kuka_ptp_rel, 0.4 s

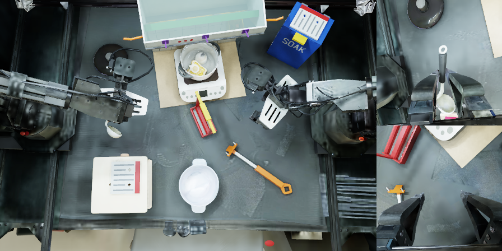R joints -4 -20 51 -8 38 37, 30 -191 92, 11 33 -94, 83 -55 -10, 63. L joints -6 -1 32 21 78 -97, 46 221 108, 39 25 -88, -7 -95 -30, 8. Camera -177 14 870, 20 0 -98, 2 -100 0

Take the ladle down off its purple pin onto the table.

L: PTP_REL {A1 19.68, A2 -6.61, A3 9.80, A4 -15.42, A5 -11.04, A6 21.96}
L: GRIP(0.0)
